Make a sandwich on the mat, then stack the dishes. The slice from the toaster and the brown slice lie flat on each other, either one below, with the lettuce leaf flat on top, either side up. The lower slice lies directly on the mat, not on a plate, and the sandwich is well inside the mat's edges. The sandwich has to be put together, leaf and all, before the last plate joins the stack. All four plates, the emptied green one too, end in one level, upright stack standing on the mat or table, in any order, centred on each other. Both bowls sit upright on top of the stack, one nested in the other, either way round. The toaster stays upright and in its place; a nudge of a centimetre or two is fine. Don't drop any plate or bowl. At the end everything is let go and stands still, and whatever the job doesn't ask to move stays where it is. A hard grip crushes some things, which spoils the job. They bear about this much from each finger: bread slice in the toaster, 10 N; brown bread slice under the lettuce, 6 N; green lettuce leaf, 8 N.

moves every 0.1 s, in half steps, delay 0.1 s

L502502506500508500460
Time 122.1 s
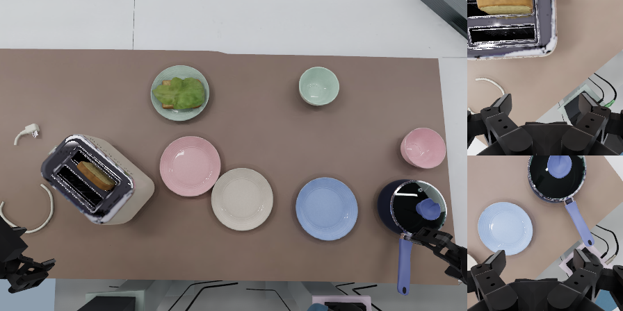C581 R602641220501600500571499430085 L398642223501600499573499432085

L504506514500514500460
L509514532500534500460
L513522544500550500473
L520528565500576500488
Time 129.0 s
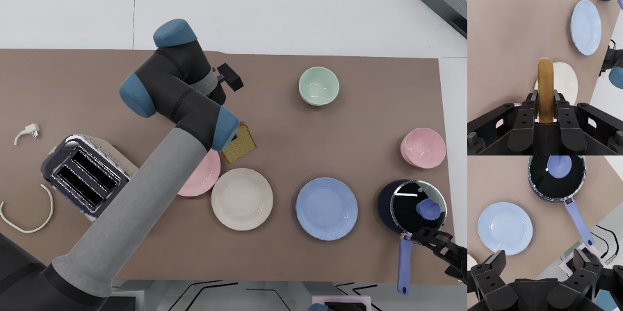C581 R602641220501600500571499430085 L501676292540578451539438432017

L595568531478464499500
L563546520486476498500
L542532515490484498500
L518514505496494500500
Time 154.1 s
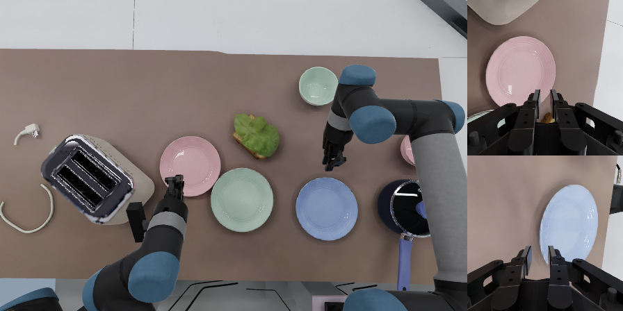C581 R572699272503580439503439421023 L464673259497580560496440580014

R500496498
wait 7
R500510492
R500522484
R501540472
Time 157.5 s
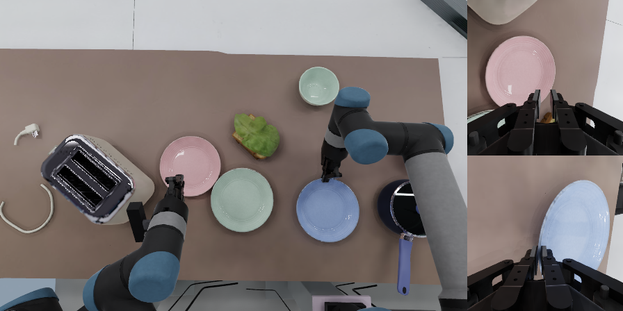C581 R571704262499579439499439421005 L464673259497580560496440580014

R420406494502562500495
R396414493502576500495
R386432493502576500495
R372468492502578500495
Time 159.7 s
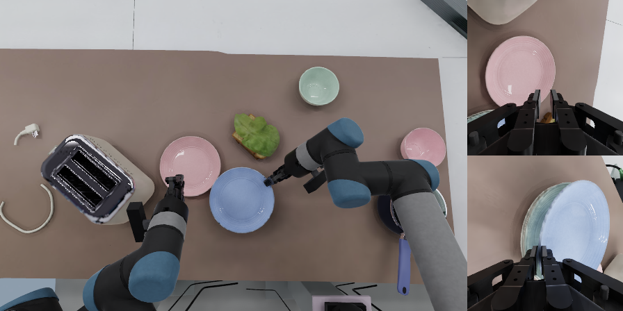C581 R526701259450580466433439458005 L464673259497580560496440580014

R502512502
R502506500498500500521
R502506500498500500521
R500504500500500500521
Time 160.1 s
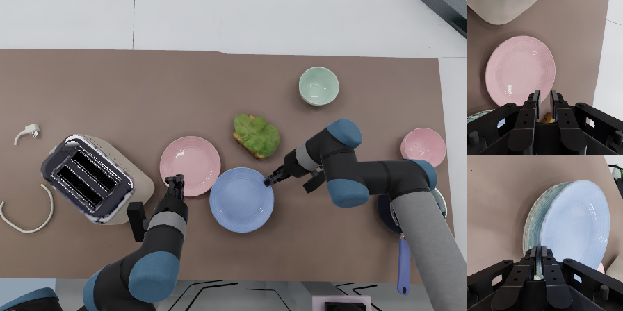C581 R526702259450579466433439458010 L464673259497580560496440580014

R500502502500500500511
hold
hold
hold
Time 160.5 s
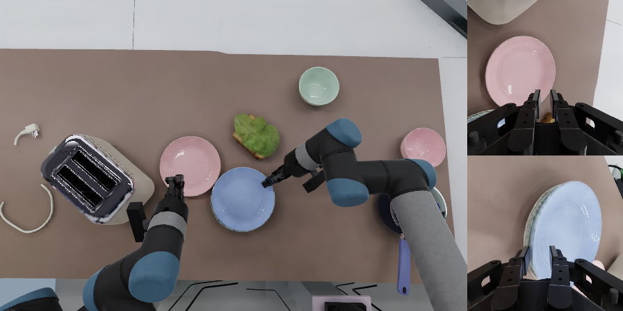C581 R526703259450579465433439458026 L464673259497580560496440580014

hold
R506494506 L502508494500500500508
R514488510 L502516488500500500508
R522480515 L503540470500500500506
R527476517 L505560458
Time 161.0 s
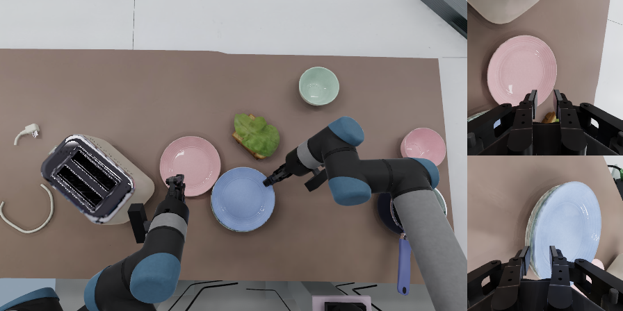C581 R527701260450579465433439458026 L464674258497580560496440580022

R535460527 L506586440
R541448533 L508598432
R552456562516484490500 L506594434
R559476584531470479500 L506582444
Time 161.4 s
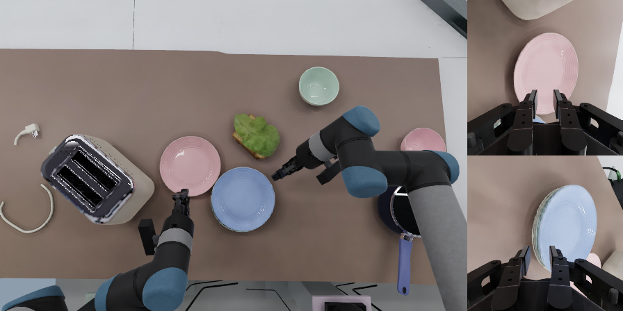C581 R535693267451580466433440456026 L466691246497580560496440580022

R571492614545454471500 L503556462
R576494622547452469500 L501538472
R578494632549450467500 L500516488
R576494632551450466500 L500508492
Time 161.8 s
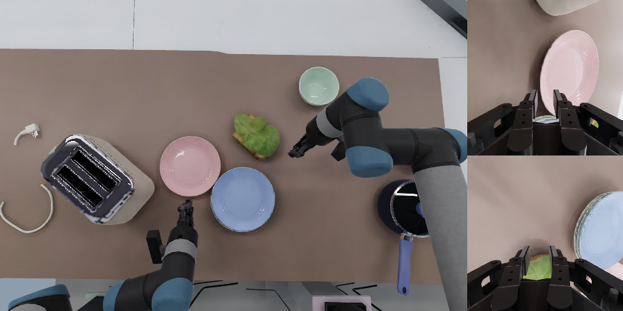C581 R547692285473594479440466427026 L467698241497580560496440580022

R574494630551450466500 L498504498
R572494628549450467500
R561494610541456471500
R553494596535462477500
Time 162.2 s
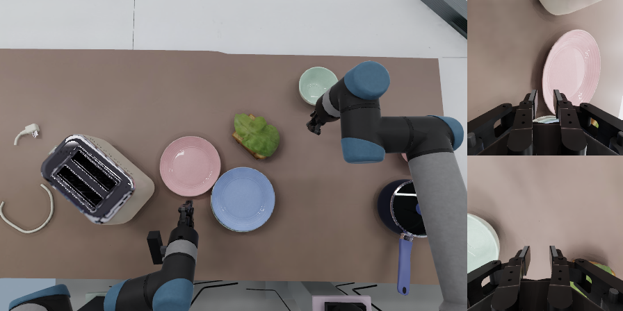C581 R561691309496600505463504407026 L467699241497580560496440580022

R534496563524476485500
R525498545518484489500
R511502518506494494500
R504504508
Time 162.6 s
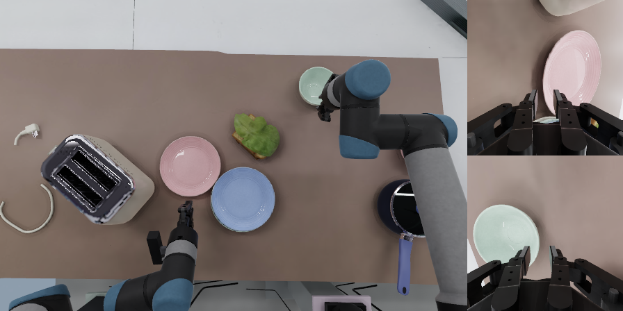C581 R567690321504598521479521405026 L466699241497580560496440580022

R500504498
hold
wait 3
L500510508
L500520514
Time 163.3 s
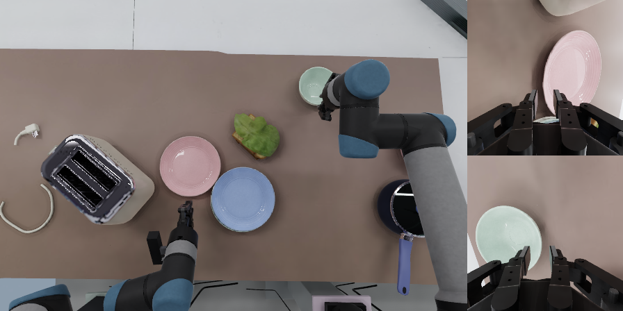C581 R567690321505598521479521404026 L466699241497580560496440580022

L499538526
L499548534
L497544534
L499534526
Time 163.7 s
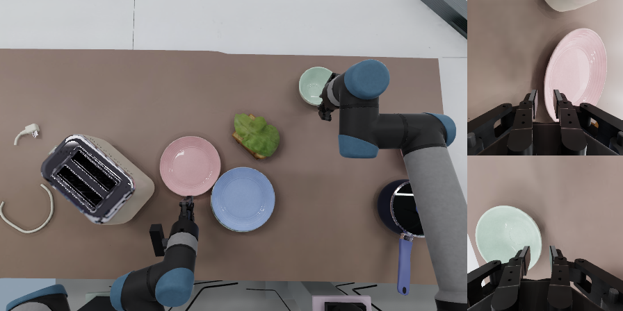C581 R567690321505598521479521404026 L466707246497580560496440580022

L501524520
L503522518
L502512512
L502506506
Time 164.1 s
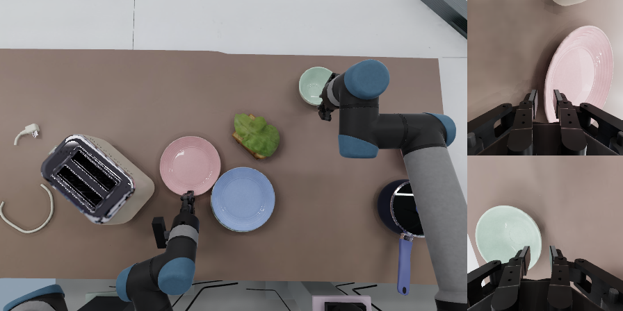C581 R567690321505598521479521404026 L466711249497580560496440580022

L502502504500500500478
L502502504500500500478
L502500504500500500481
L500500502500500500494
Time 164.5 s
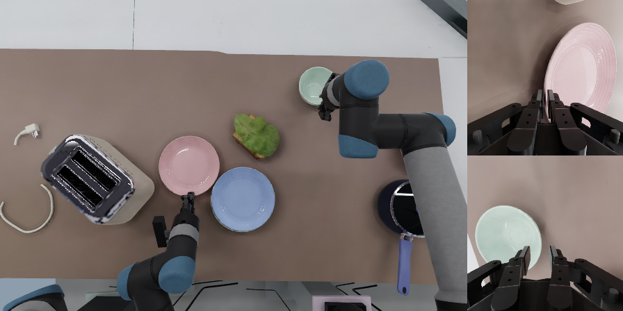C581 R567690321505598521479521404026 L466711249497580560496440580006

L500500502500500500494
L500500500500500500494
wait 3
L496490506
L490480512
L485458524
